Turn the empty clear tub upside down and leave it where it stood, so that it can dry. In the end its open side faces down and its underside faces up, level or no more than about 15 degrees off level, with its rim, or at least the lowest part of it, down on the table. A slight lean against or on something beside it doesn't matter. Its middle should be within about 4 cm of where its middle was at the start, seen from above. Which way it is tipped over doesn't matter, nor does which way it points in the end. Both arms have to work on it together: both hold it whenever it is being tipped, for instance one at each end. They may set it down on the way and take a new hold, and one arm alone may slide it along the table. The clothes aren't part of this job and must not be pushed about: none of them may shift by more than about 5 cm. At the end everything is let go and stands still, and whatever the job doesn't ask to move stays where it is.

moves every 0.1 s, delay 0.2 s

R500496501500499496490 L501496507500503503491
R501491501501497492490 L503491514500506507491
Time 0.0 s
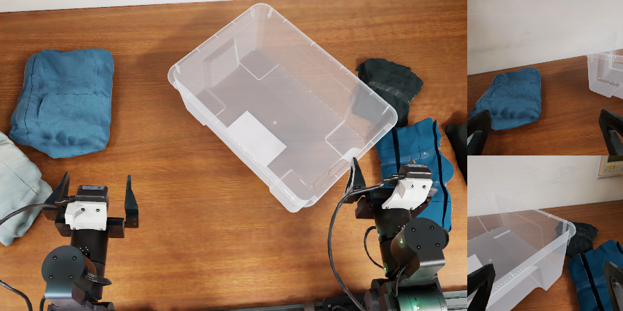C568 R570679325500517599600505499100 L447677316496512599599515502099

R502485502502495487478 L507488524499512512478
R501477503503493482483 L511482530499517516482
R498471503505490480475 L515476536501520519475
R496470502506489478482 L518469539505522520482
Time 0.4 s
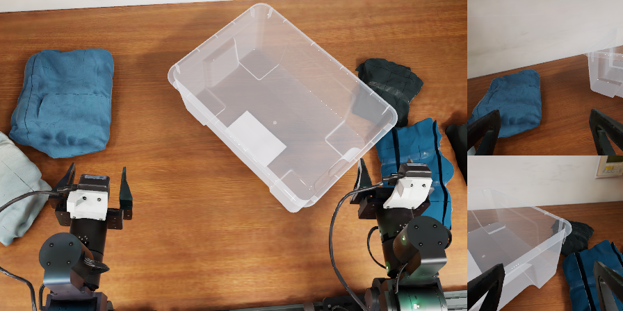C568 R572679325501519598600496499074 L447678322502516599598522495074

R496473502506488478483 L518471541507523521484
R495475502506487477492 L517474542508522521491
R495479501506490483500 L514478529507517516500
R493480501506489483500 L514478529508516515500
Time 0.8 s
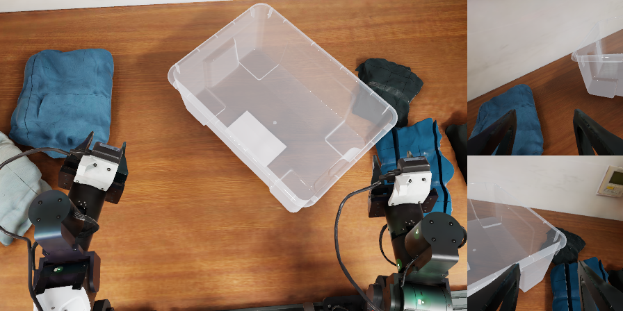C568 R574674326498517598597476506049 L451674335519517597590537476049

R495480501506489482500 L513476535510517516500
R496482501505491485500 L510478530509514513500
R495483501506491484500 L511481531510515514500
R495483501506490482500 L512481535512516515500
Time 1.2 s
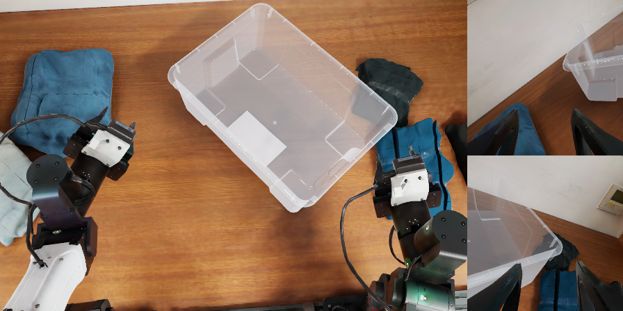C568 R573673326493516598591461513049 L455674344531518593580548464049

R497484501505492486500 L509482531511513513500
R497486501506491484500 L511484531511514513500
R497485501507490482500 L513484536513516514500
R497487500505492485500 L511485531511514512500
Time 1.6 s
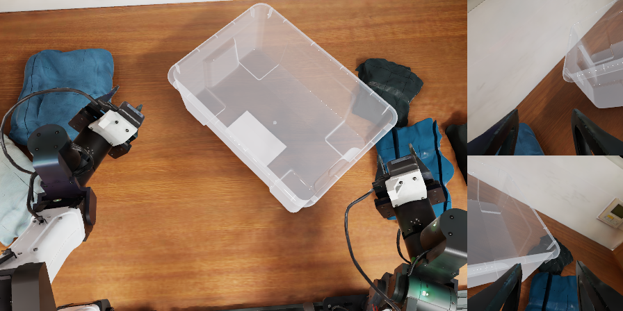C568 R573672326489515598584449518049 L458673353541516590569559458049

R496490500505491484500 L513488531512515513500
R497490500506490482500 L516488534514517514500
R497490501506492486500 L513490528512514511500
R496493500506491485500 L515492528513515512500
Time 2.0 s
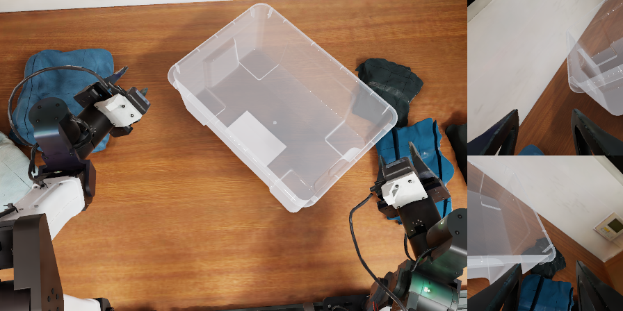C568 R574671327485514598574436521049 L460673364551515585557569454049

R496496500506490483500 L518491532515517513500
R498502500505490480500 L520494539517520515500
R497506500505489479500 L521498537517521515500
R496509500505489479500 L522501533518521514500
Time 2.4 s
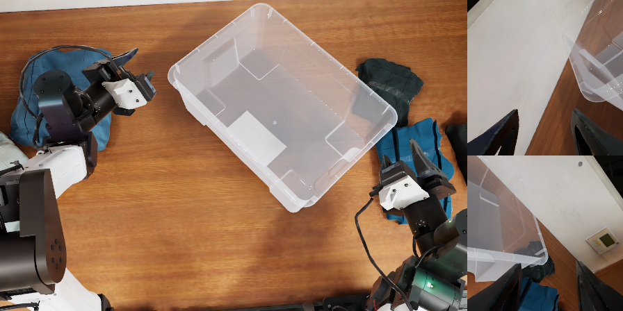C568 R574670327481512597561424522049 L464675375561513578542578455049

R496513500505489479500 L522502531519522514500
R496514499505489479500 L522504527519522513500
R496515499505489479500 L521504525520522513500
R496515499506489479500 L521505521520521512500
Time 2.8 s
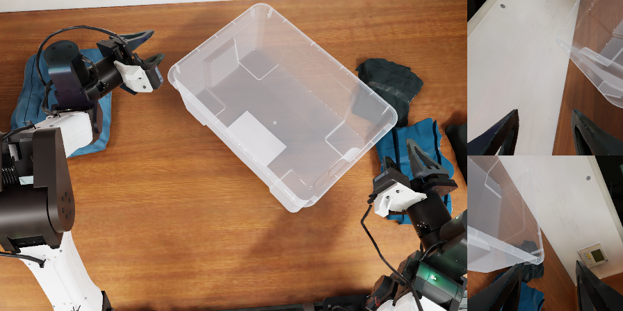C568 R574673327475513596541412522049 L468678387573510567524589461049

R495516499506489479500 L520506518521521511500
R495512498504491485500 L516502510516516508500
R495512498504492485500 L515503506516516507500
R497510499505492485500 L515502505516516506500
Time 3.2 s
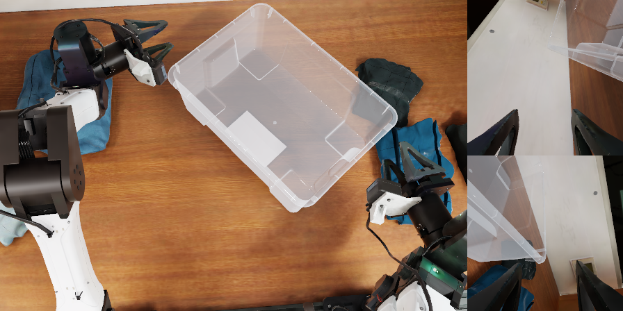C568 R574677327470514594521405521049 L473682393583508555509596473049

R497511499504493487500 L514503505515514505500
R497511499503494488500 L513506502514514504500
R497510499504494488500 L512505501513513504500
R497510499504494489500 L511503501513513504500
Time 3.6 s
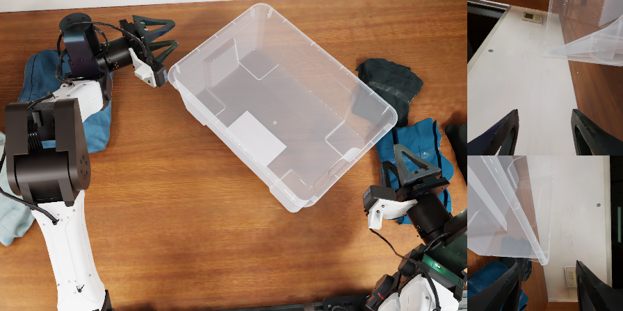C568 R573680328466515593507402518049 L476684395589506546502599484049

R497510499503495491500 L510502500512512503500
R497509499503495491500 L510502498513511503500
R497509499503495490500 L510504496512511503500
R497508499503496492500 L509503497511510502500
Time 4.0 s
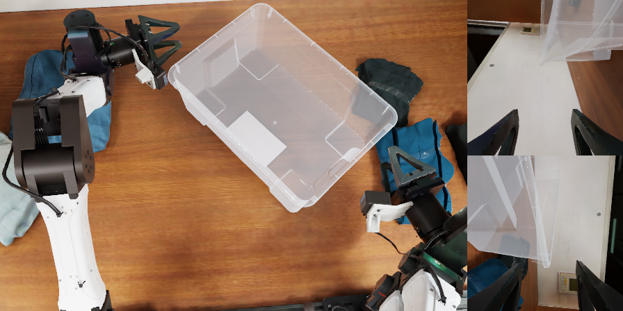C568 R573682328464516592495401515049 L477686396592504538498600493049

R498505498503497494500 L508500498509508502500
R498503498501497497500 L506499499506506501500
R498502498 L505497500505504501500
R498502499 L505497501504503500500
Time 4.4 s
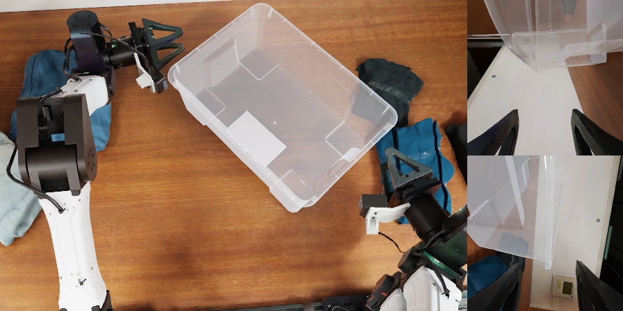C568 R573684328463516591488402512049 L478688395594503533496600500049

L505498501503503500500
L504499501502503500500
L502499500
hold
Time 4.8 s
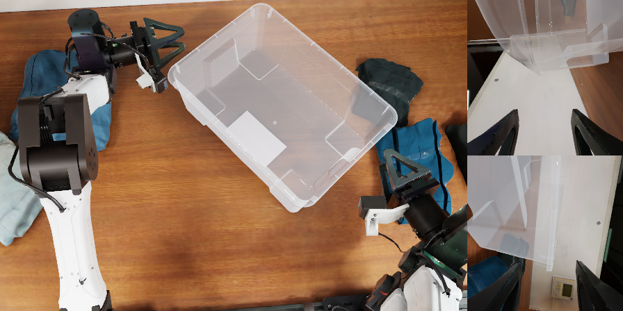C568 R572684328462517591487402513049 L479687395595503530496600503049

hold
hold
hold
R496499505500499501500 L504501496499501500500
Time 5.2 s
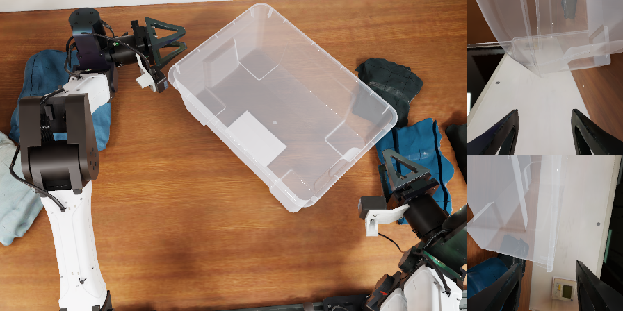C568 R572684328461517591487402513049 L480687395596502529496600504049

R491499510500497501500 L509501490499503500500
R486502514498496502500 L514500485500505500500
R486502516496496503500 L517500480499506500500
R492500514497499502500 L513499483499505500500
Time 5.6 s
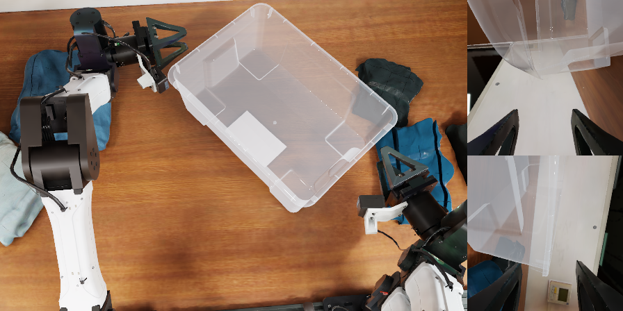C568 R569684329457515589486402510049 L481687394596502527496600504049

R496494513499500501494 L511493484500504500494
R497493512500500501494 L509488486502504500494
R496492511501500501494 L509487485502504500495
R497492510501500501500 L509484486502504500500
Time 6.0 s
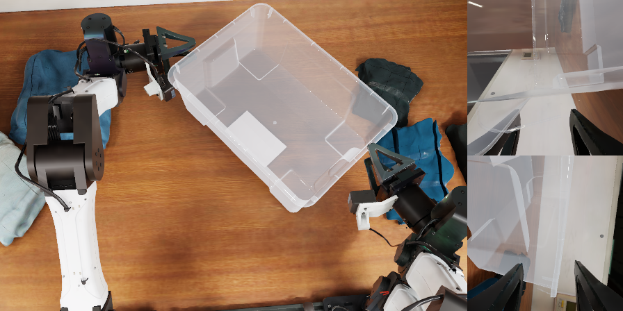C568 R566686332453518587487402513043 L485691390597503522497600501043

R499494508 L509484487502504500500
R499492508501500501490 L510482486503505500489
R498491507501499501494 L511482485503506499494
R497491506501499501495 L512481485503506499495
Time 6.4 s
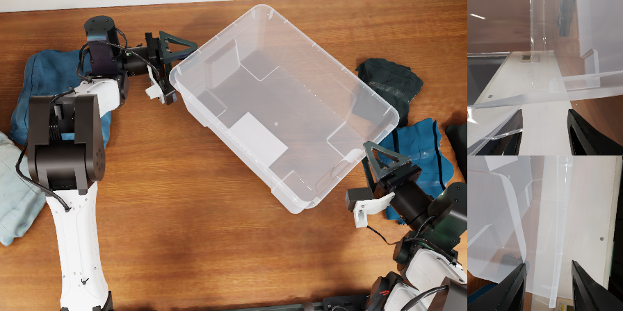C568 R565686333452518586488402513036 L486692388598503521497600500036

R496490506 L511481485503506499500
R496491505502498501494 L511480485503506499494
R496490505502498501488 L511480485502506499488
R496491505501498501488 L511480486503505499488
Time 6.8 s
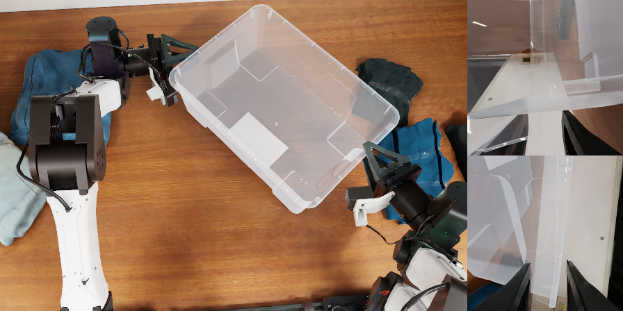C568 R565686333452518586488402514029 L487692388598503520497600500030

R496490504501498501488 L509480487503505499488
R496492503501498501489 L508480489503504499490
R495493503501498501491 L508481488502504499492
R495496502500497501494 L508484489501504499494
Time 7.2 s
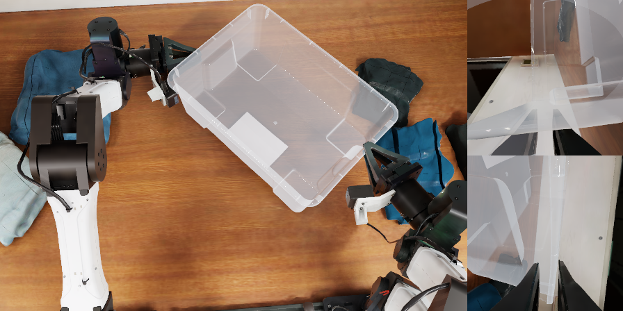C568 R565685334453517586487402512011 L487691387598503519497600502010

R495498501499497501495 L509485488500505499495
R495498500499497501495 L510488489500505499500
R495498500500497501495 L510489489500506499500
R495498500500497501504 L510489489500506499500
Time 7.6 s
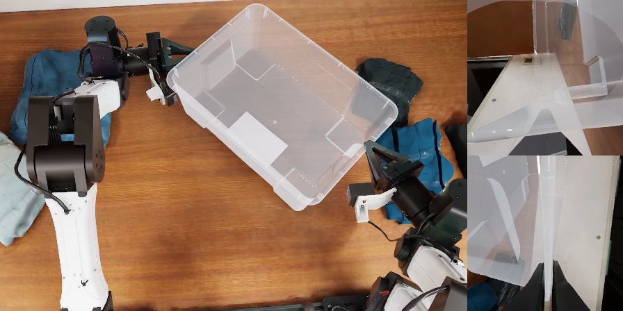C568 R565684334453517586487402512007 L487690387598503520497600502000

R494499500 L510489489501506499500
R495498500 L510489490501506499504
R494498500 L510489490501506499500
R494498500 L510489490501506499500
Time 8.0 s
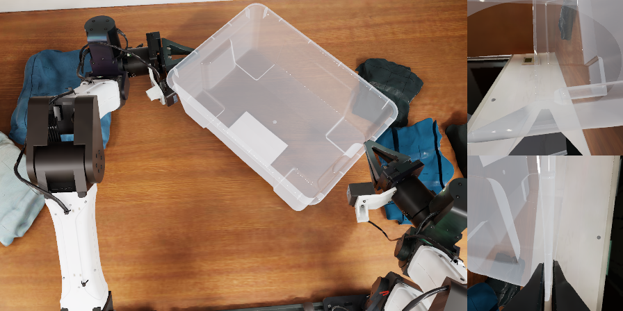C568 R565684334453517586487402512007 L487690387598503520497600502000

R495498500 L510488490501506499500
R495498499 L510488490501506499500
R494497499 L510488490501506499500
R494498499 L510489490501506499500
R494499499 L510488490501506499500
R497499500500499501500 L499494497501503499500
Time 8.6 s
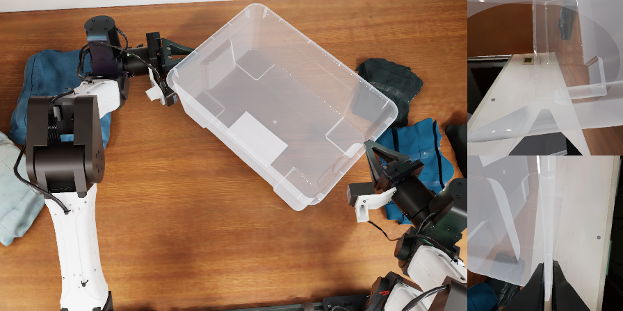C568 R565684334453517586487402512007 L487690387598503520497600502000

R500500500500500500500 L487500504500500500500
L480496503501495500514
L474491504505490500509
L476491503503489500525
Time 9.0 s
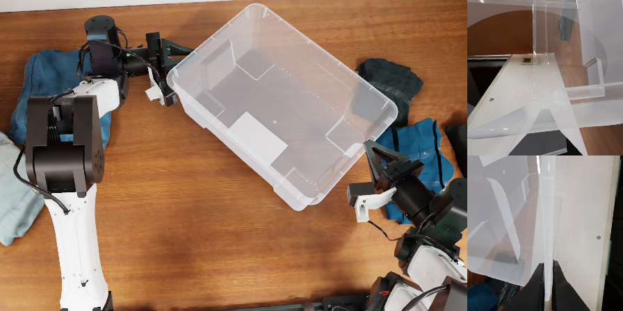C568 R565684334453517586487402512007 L486690387598503519497600501005

L479488503498491500520
L486486504499493500519
L492484501501496501509
L497485497502498501500
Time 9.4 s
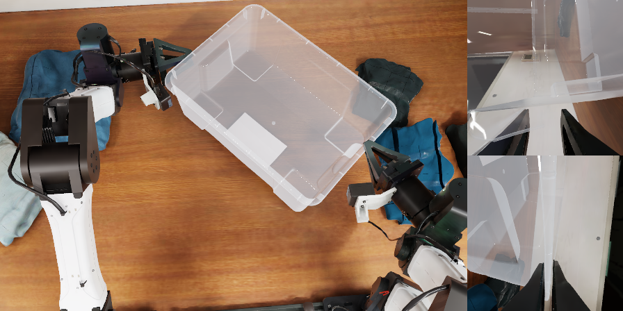C568 R565684334452516586487401512007 L483691386597503524497600502034

L501483495504500501500
L505483492505502501494
L508483489505504500494
L510483488505506500495
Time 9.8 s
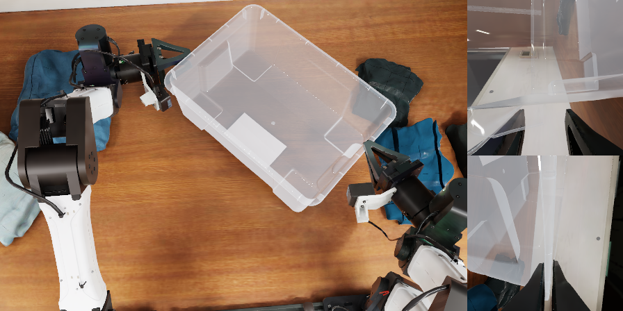C568 R565684334452516586487401512007 L482691385596504526496600498035

L512484487505507499500
L512484487505508499500
L515484486504509499500
L517484484504510499500
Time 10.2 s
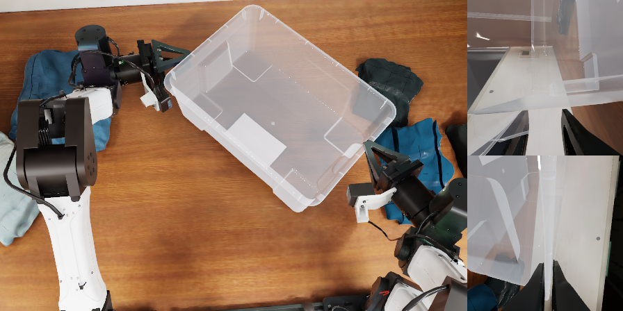C568 R565684334452516586487401512007 L482691385596504527496600499031

L519484482504511499500
L519483482505511499500
L519482483506511498500
L519482483506511498500
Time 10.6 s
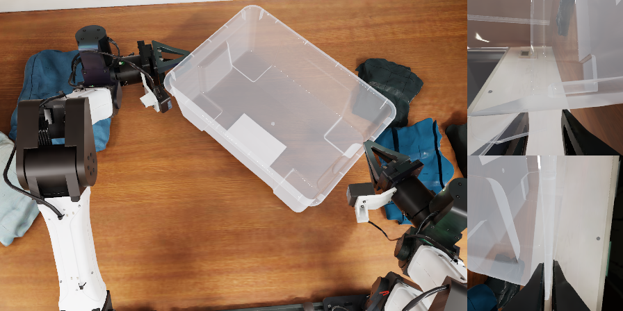C568 R565684334452516586487401512007 L483692384596505526496600497031

L518483483504511498500
L519485483502511499500
L519485483503511499500
L518483485506510499500
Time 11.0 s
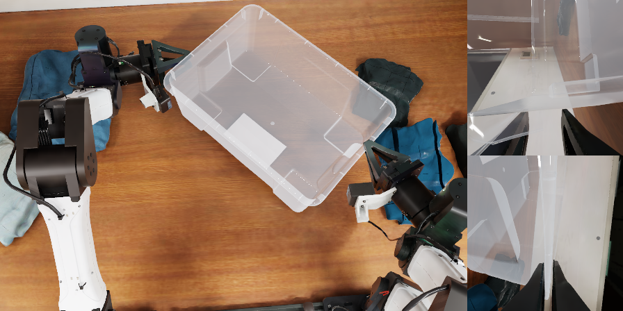C568 R565684334452516586488401512007 L483691384597504525496600497031

L517480487507509499500
L517480487507509499500
L508491494504505499494
L499501501500501500494
L499503502499500500488
